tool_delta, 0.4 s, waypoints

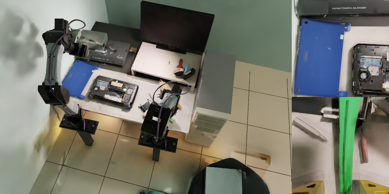R 117 1266 610, -5 100 3, 66 1 75, 29. L -366 978 854, 11 88 46, 98 -1 -22, 94. Camera 1284, 0 86 51, 100 0 0

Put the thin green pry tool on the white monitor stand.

R500500505500500500499 L500500500
